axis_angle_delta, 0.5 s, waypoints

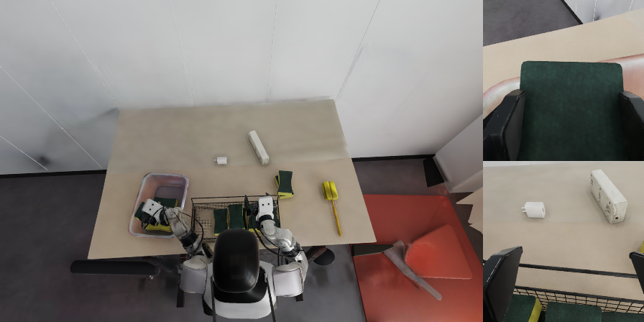R 309 -50 168, 91 26 -32, 24 -96 -11, 79. L 255 403 111, 23 90 -36, 96 -27 -5, 55. Camera -82 -21 1110, 50 3 -86, 3 -100 -2

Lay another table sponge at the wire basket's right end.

right position: 5.9 -6.6 -0.7; rotation: -0.28 0.56 -0.78 9.0; gripper: 8.1
left position: 0.9 -0.2 1.0; rotation: 0.52 -0.22 -0.83 16.2; gripper: 4.0
